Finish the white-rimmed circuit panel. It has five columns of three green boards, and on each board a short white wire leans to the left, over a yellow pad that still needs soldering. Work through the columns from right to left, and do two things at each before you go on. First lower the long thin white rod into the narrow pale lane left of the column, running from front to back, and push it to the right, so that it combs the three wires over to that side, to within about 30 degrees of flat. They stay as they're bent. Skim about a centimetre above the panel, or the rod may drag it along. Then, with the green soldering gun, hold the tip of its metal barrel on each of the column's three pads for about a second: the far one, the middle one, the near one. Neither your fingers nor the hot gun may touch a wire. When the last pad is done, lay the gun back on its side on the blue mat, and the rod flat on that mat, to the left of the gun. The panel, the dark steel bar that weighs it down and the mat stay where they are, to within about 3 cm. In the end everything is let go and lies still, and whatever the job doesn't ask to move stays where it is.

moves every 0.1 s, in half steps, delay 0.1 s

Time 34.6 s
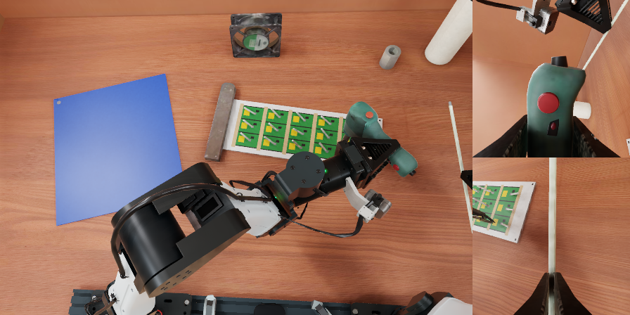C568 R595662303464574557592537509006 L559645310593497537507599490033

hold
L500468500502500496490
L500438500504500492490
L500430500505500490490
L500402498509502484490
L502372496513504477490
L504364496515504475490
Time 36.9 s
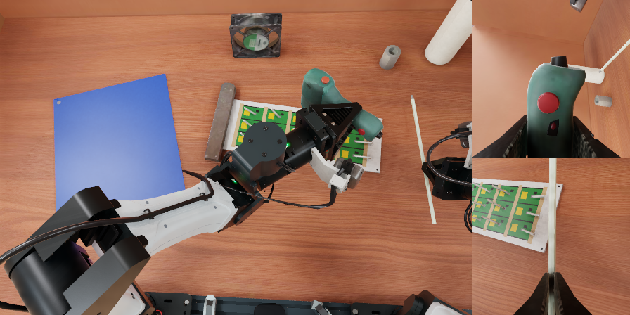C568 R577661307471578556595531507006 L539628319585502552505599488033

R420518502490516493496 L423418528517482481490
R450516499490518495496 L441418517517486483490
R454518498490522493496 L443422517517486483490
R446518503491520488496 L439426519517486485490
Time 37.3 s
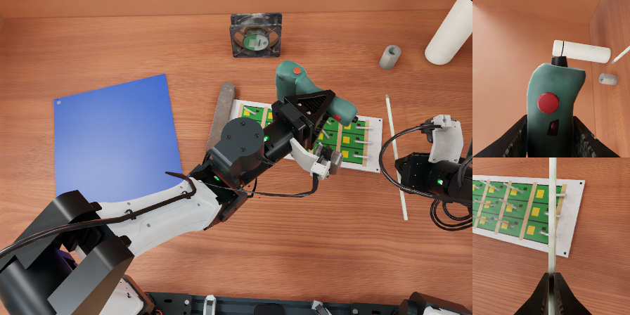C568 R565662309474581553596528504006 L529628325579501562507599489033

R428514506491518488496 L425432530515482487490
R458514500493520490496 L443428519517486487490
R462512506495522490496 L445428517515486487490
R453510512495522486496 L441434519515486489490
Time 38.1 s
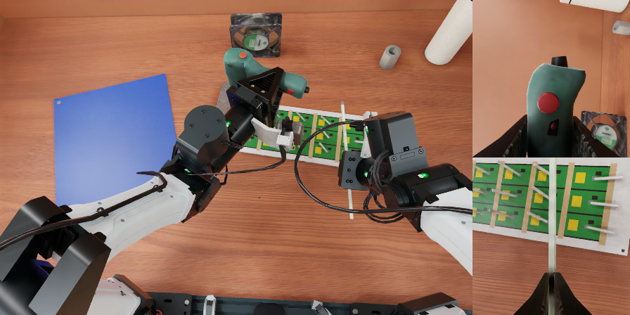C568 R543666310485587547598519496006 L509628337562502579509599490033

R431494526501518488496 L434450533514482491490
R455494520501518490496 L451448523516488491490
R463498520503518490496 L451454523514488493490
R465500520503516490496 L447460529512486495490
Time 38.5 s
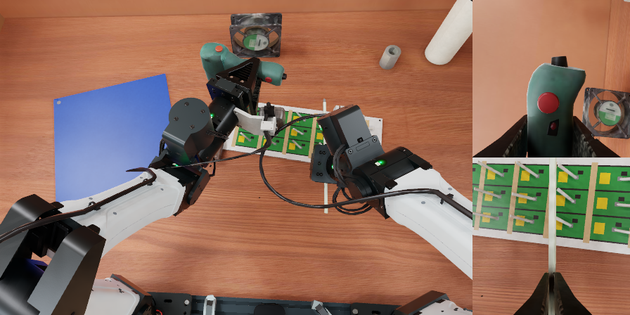C568 R532667313491589545599514492006 L499629343552503585509599491033

R451504519503514490496 L436466537512482495490
R467502516504512492496 L453466530512486495490
R481518513506510492496 L479462515512496495490
R493534510506510494496 L500452502516502495490
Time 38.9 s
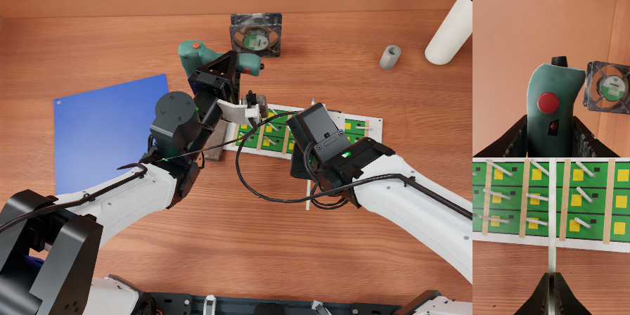C568 R525669315496590543599510487006 L489631349541505591510599490033

R496546508506506494496 L508446498516506493490
R506552500504504494496 L508446498516506493490
R513552489502504492496 L510446497516508493490
R519548485499502490496 L510446497516508493490
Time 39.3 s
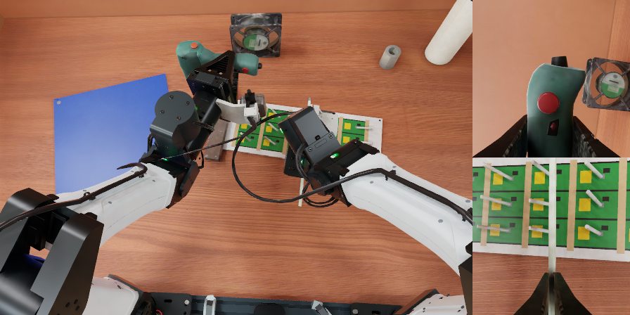C568 R523674317496589546598512486006 L489631349541505591510599490033

R521538487500502492496 L508450498516506495490
R521534487500502492496 L506456498512506495490
R517528489500502492496 L506462500510504497490
R519528487500500492496 L504466500510502497490
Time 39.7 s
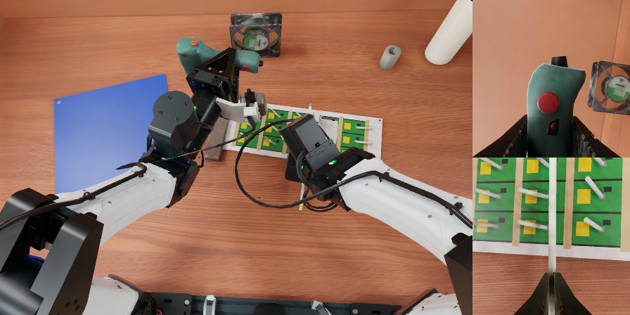C568 R524678316496589546598512485006 L489629349543502590511599493033

R519528489502500492496 L502472498508500498490
R523530489500500492496 L500484498
R523528489500500492496 L500494500
R524524491500500492496
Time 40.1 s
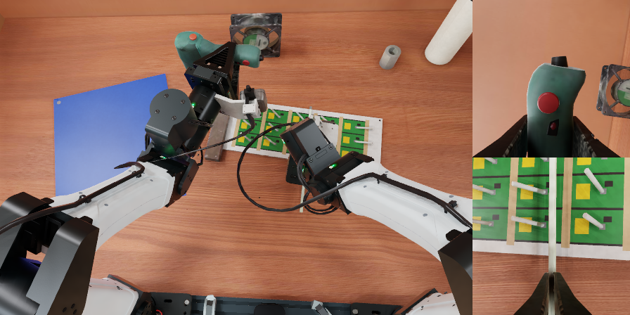C568 R525680316496589546598512485006 L489625349543498590512599496033

R520518491500500492496
R516516491500500492496
R516516491500500492496
R516514491500500492496
R516514491500500492496
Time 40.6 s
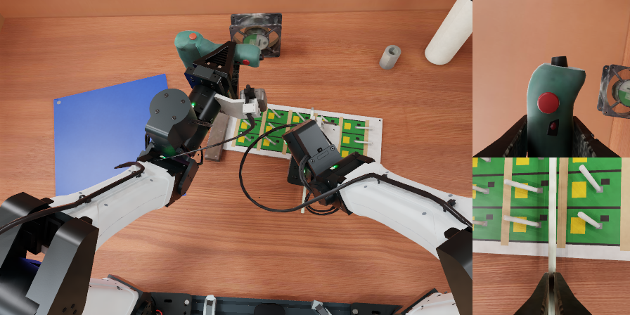C568 R525681316497589546598512485006 L489625349543498590512599497033

R514512493500500492496
R510506497
R506502500
hold
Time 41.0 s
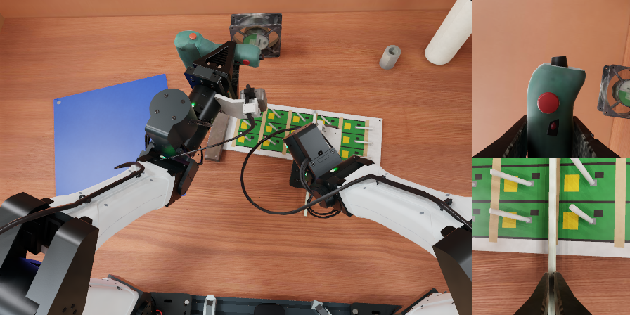C568 R527683315499589545598509485006 L489625349543497590512599497033

hold
hold
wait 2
R514500501502502494496
R530500504503504486496
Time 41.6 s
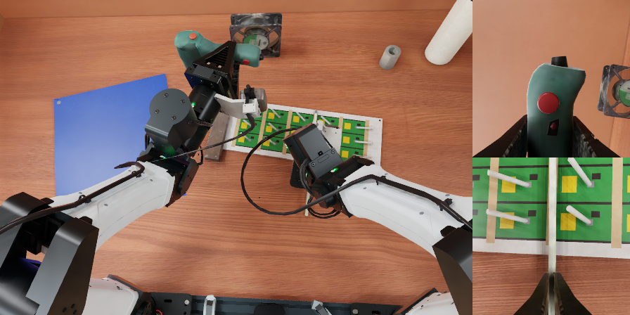C568 R528683315500589546599508485006 L489625349543497590512599497033

R546498504503506480496
R558498503501508474496
R564498499499508472496
R564498499499508472496
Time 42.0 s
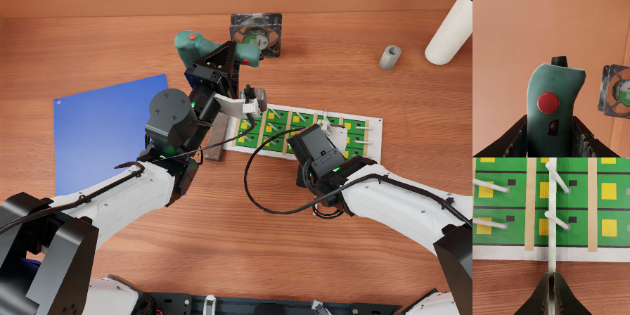C568 R533683315509588546598499483006 L489624349543497590512599497033

R564496497497508472496
R566496493495508472496
R566494491494508470496 L526502497500504500490
R566492491494508470496 L552502491500508500490
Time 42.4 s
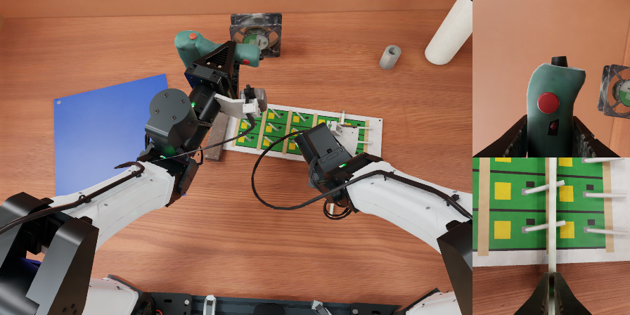C568 R544683314525587543596483479006 L490624349543497590512599497033

R558472493501506480496 L576504490498510500490
R548450496507504488496 L587514488496510502490
R538434498512500495496 L584520490496508502490
R534432502516498503496 L580524492494506502490
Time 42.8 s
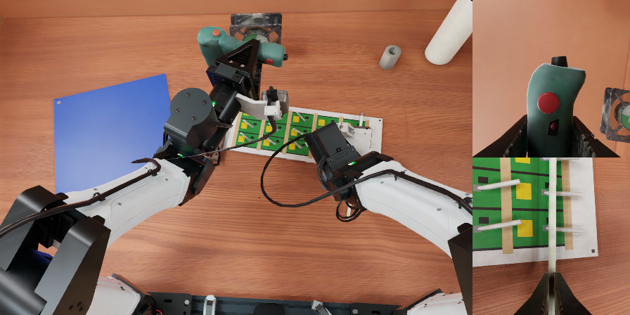C568 R551681312533585541594475477006 L502622347550495587513599498033

R536446500512496507496 L580524492494506502490
R536460494509492510496 L578518492496506502490
R530468492507486518496 L580518492496506502490
R526474493507482524496 L582522492494506504490
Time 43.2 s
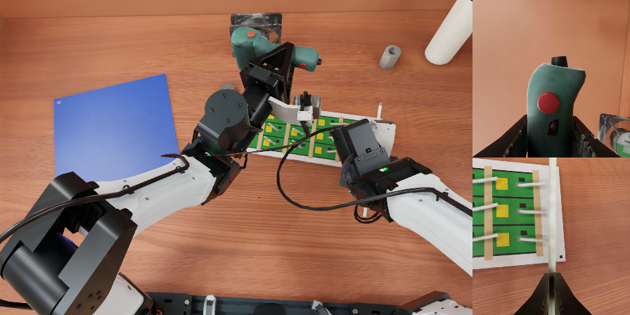C568 R558673312531583547595478476005 L516622345555494584514599498033

R524478491505478528496 L582524492494506504490
R519480489506476530496 L582526490494508504490
R513480489506472532496 L584526490494508504490
R510480491506470532496 L582526490494508504490
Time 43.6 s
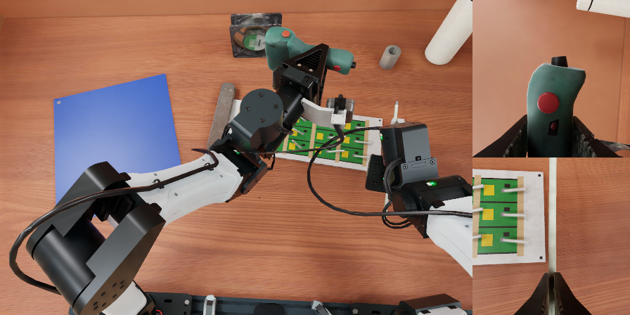C568 R566670310519584551597490479005 L530622343559494580514599497033

R510470497510468534496 L583526488494508504490
R510460501514466535496 L583528488496508504490
R504456502514466533496 L575528488496508504490
R504464498512464537496 L557548487494508506490
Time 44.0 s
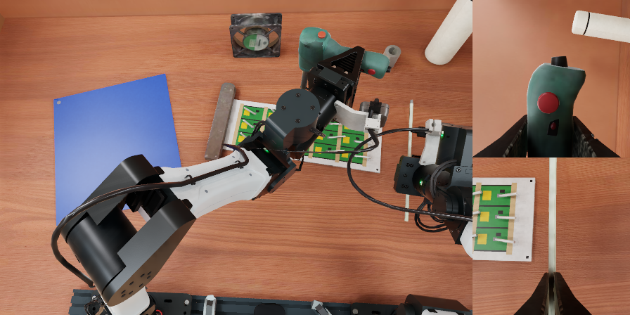C568 R574667308504584554599505485005 L544622341564494577514599496033

R512466497514462543496 L541564484494510506490
R516460501518462543496 L525574485496510506490
R506458504522460541496 L519576483496510506490
R499454510526462535496 L513576479494510508490
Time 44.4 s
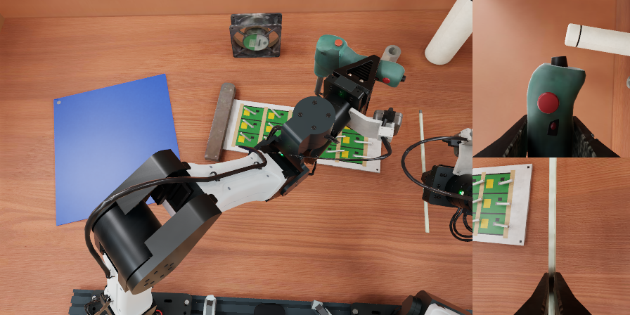C568 R580668303483584551597525492005 L550627340566493575514599496033

R493454518525470525496 L509572478493510510490
R489456523523478515496 L507576478491510510490
R487458523520486509496 L505574478491510510490
R491462520516490507496 L505576478491510510490
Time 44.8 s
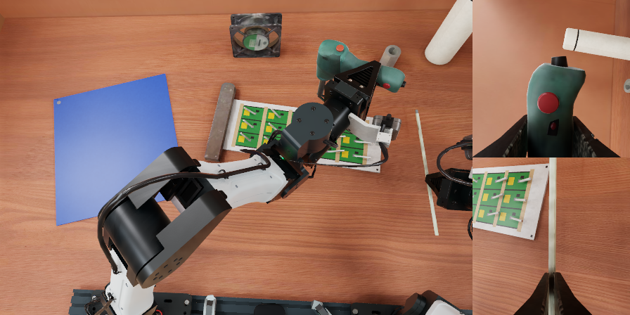C568 R581666303468579553593535504006 L551630339568491573515599497033

R495466518514494505496 L505576478491510510490
R497468518512496505496 L505576478491508510490
R497474514510498505496 L505576480491508510490
R496482508506498504496 L503574480491508510490
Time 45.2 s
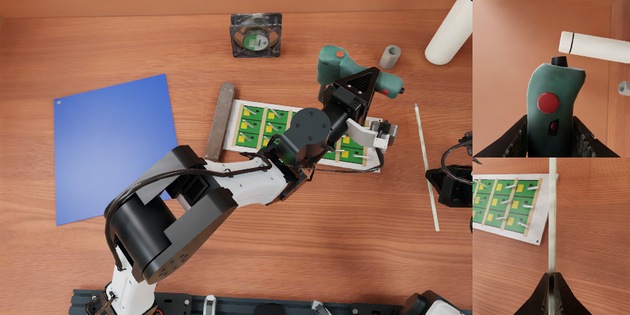C568 R580664304466576555593536508006 L551633339569491571515599497033

R498490504 L503568480491508510490
R500494502 L501562482491506510490
L501556482491506510490
L501554484493506510490
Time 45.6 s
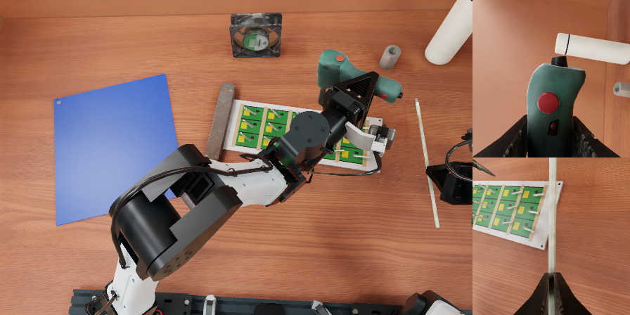C568 R580662305464574557592538509006 L551635338570492571515599497033

L501554484493506510490
L499554484491504510490
L501548486492504508490
L501528490494502506490
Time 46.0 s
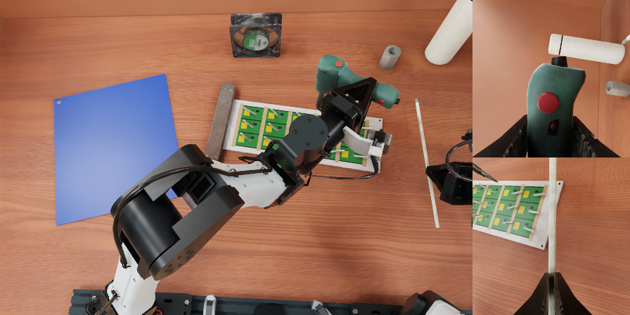C568 R580662305464574556592538509006 L551639337572495570512599494033

L502512496
hold
hold
hold
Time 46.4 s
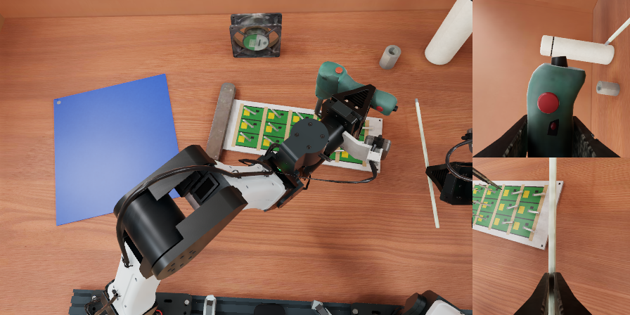C568 R580662305464574556592538509006 L551642336572498569510599493033

L500502496500502500490
L500506492500504498490
L500506492
L502508496
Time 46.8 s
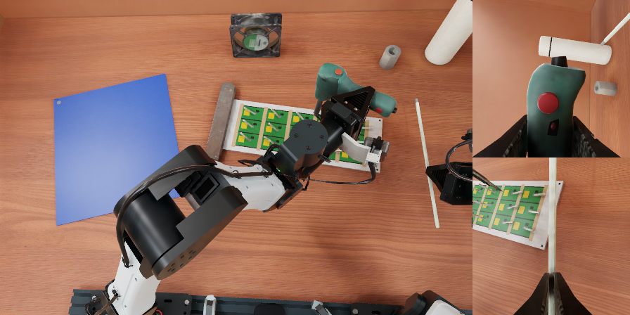C568 R580662305464574557592538509006 L551643335573498568509599492033

L502514498
L502514500
L500516500
L500514498
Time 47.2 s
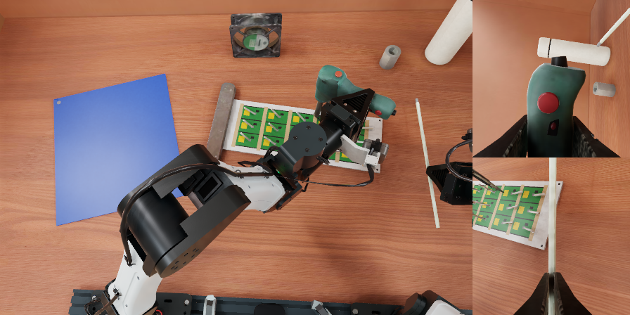C568 R580662305464574557592538509006 L551644335573498568510599493033

L500510498
L500508500
L500506500
L500506500
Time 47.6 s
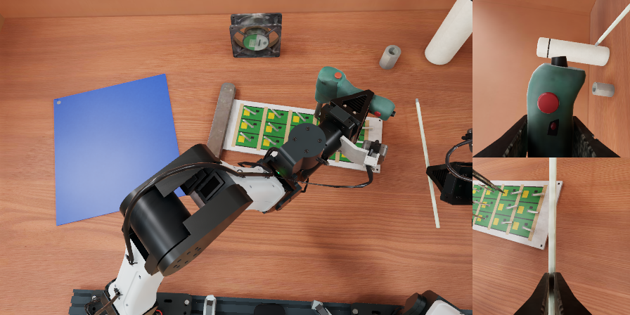C568 R580662305464574556592538509006 L551645335573497568510599493033

L500506500
L500506500
L500506500
L500506500
L500506500
L500506500
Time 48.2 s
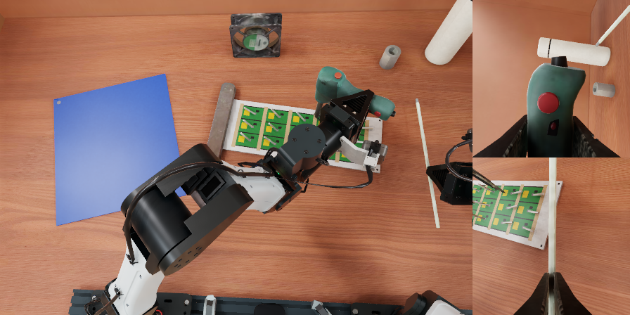C568 R580662305464574556592538509006 L551645335573497568511599493033

L500506500
L500506500
L500506500
L500506500
L500506500
L500506500
L500506500
L500506500
L500504500
L500504500
L500504500
L500504500
L500504500
L500504500
L500504500
L500504500
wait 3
L498474498502500498490
L496446496504500496490
L496418494508502492490
L492390492509502488490
L482388469513510485490
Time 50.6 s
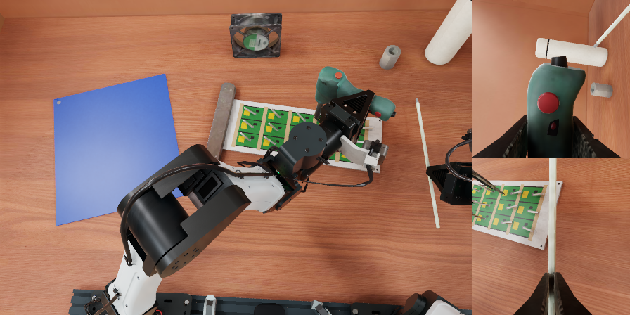C568 R580662305464574556592538509006 L551644335574500567509599490033

L473384445519516485490
L473398437521520487490
L479410441523520487490
L490436462519514489490
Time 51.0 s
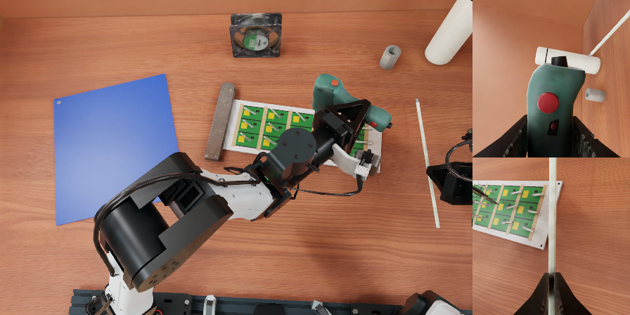C568 R580662305464574556592538509006 L548643327579501561509599487033

L497454480518508493490
L500460494516504495490
L502468498516502497490
L500478500514500497490
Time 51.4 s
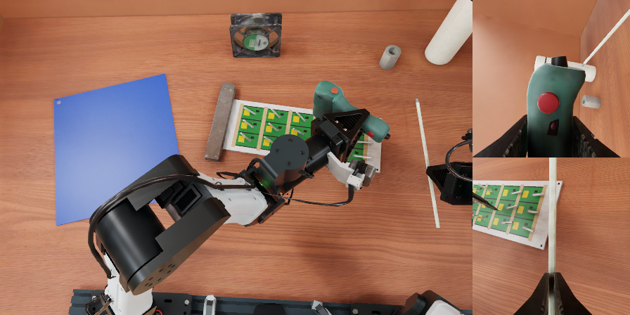C568 R580662305464574556592538509006 L548644324582500557509599486033

L500480502514498499490
L500484504512498499490
L500490504512498501490
L500492504510498501490
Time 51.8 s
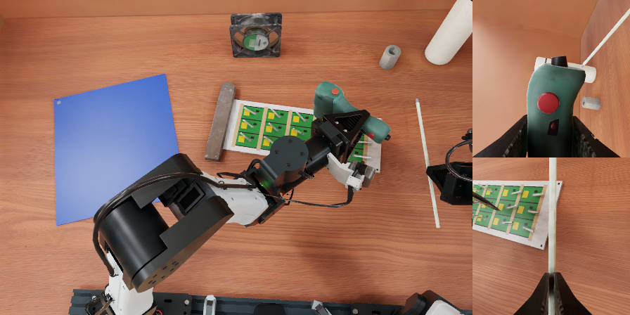C568 R580662305464574556592538509006 L548644324583499556510599487033

L500496504510498503490
L500500504510498503490
L500502502510498503490
L500504502508498504490
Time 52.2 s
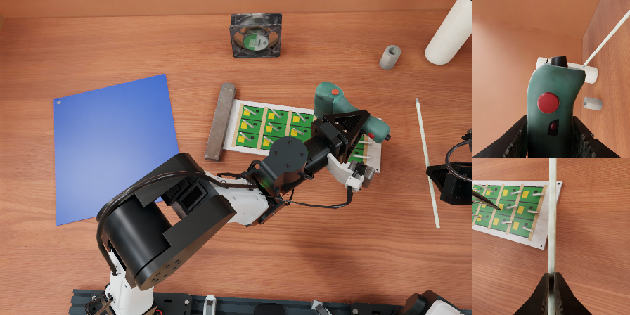C568 R580662305464574556592538509006 L548644324582498556511599488033

L500504502508498504490
L500504502506498506490
L498504502506498506490
L498502502506498506490
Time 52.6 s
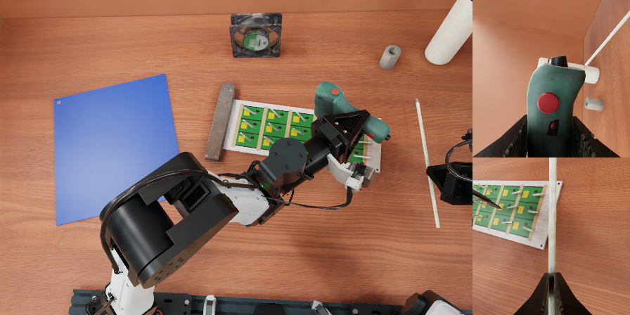C568 R580662305464574556592538509006 L548644324582496556512599489033

L498504502506498506490
L498502504506498506490
L498502504504498504490
L496502506
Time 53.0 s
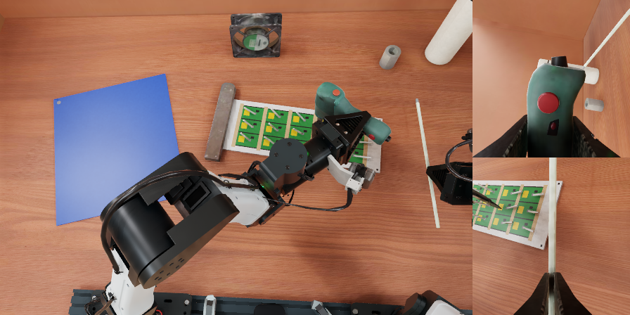C568 R580662305464574556592538509006 L549644323583497555510599491033

L496500506
L496500504
L498500504
hold
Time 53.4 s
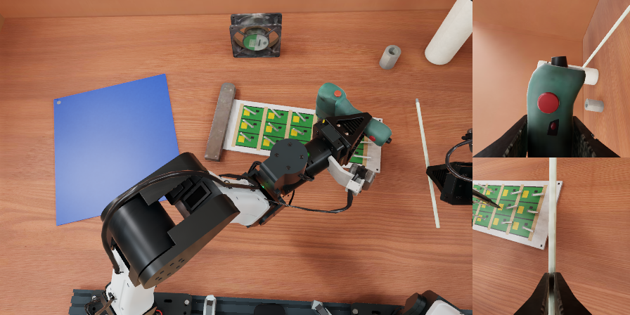C568 R580662305464574556592538509006 L549644323583497555509599491033

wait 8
L498474500502498498490
L496448498506498494490
L494422498508500492490
L492398494509500488490
